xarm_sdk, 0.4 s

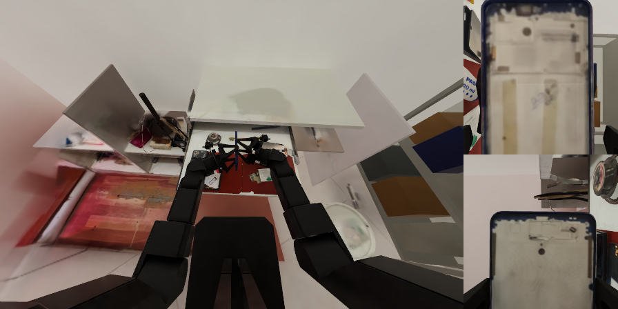R 530 -8 120, 41 91 0, -1 1 -100, 76. L 488 6 122, 42 -91 0, 1 0 100, 99. Base. Camera 217 23 593, 50 0 -87, 0 -100 0
right.set_servo_cartesian([529.5, -7.7, 119.7, -89.9, 0.8, -24.5])
right.set_gripper_position(646)
left.set_servo_cartesian([488.2, 6.3, 121.8, 90.1, 0.8, 24.9])
left.set_gripper_position(843)
base.move(0.0, 0.0, 0.0)

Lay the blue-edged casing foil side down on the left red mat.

right.set_servo_cartesian([529.5, -7.7, 119.7, -89.9, 0.9, -24.5])
right.set_gripper_position(304)
left.set_servo_cartesian([488.7, 12.0, 120.3, 90.4, 0.9, 25.1])
base.move(-0.2, -0.2, 0.0)
